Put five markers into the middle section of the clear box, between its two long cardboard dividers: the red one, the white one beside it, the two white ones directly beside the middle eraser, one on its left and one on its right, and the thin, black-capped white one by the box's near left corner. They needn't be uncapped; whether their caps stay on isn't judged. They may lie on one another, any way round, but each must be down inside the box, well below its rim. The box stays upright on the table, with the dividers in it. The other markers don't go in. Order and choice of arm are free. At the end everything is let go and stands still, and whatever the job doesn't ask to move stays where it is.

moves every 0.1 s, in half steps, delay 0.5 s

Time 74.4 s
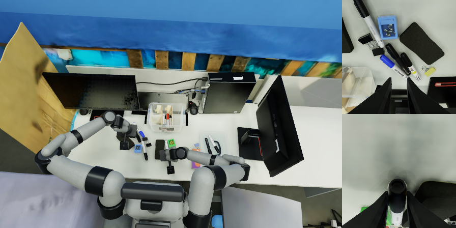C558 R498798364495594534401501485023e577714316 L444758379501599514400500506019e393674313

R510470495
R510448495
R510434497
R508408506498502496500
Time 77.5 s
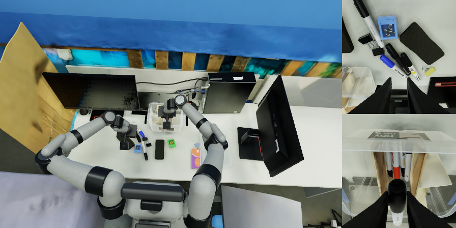C558 R497763414500597522400500500023e550700340 L444758379501599514400500506019e393674313

R496550496492500500500
R498542496
R498532496
R504526496
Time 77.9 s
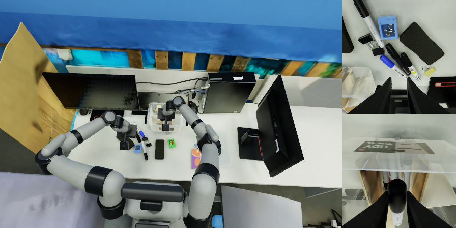C558 R496774415501599515400501500023e544703342 L444758379501599514400500506019e393674313

R504516496
R500508496
R500504498
R500504498
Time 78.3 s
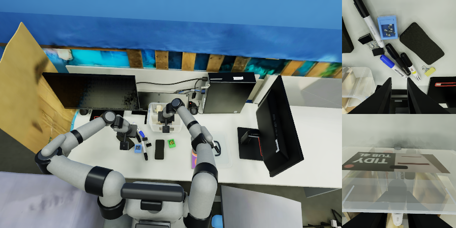C558 R496783415501599511400501500023e538706343 L444758379501599514400500506019e393674313

R500504498
R502504500
R502504500
hold
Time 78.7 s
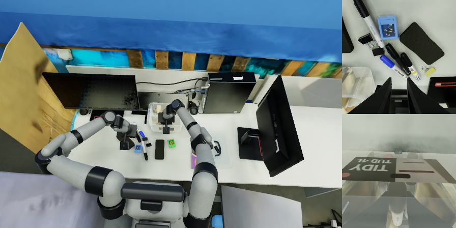C558 R496785414501599511400501500023e537707343 L444758379501599514400500506019e393674313

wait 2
R500500500500500500514
R502500500500500500506
R504488500
R506476502
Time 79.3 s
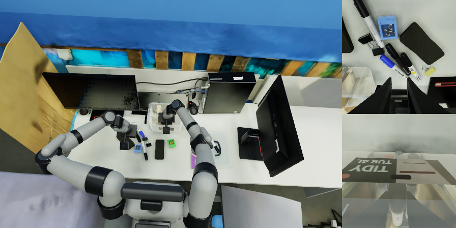C558 R496786414501599511400501500023e537707343 L444758379501599514400500506019e393674313

R508460506
R514450507
R514436507
R518426507
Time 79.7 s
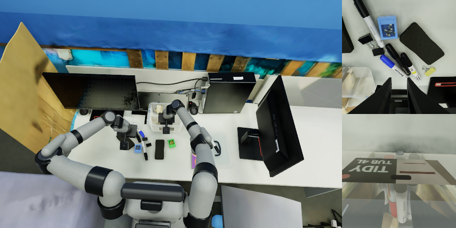C558 R496786414501599511400500500030e537707343 L444758379501599514400500506019e393674313

R520422493506500496500
R517424479510500495500
R518436471512502495500
R522446471510502495500
